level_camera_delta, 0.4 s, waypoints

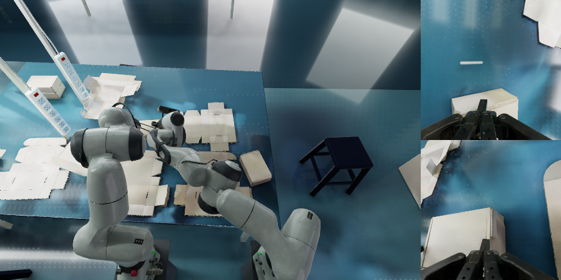R -299 1101 847, -42 78 46, 90 43 10, 0. L -474 1102 825, -4 87 49, -7 -49 87, 0. Camera 1170, 1 83 56, 100 -1 0

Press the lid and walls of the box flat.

R504499503501499500500 L494502502501501500501
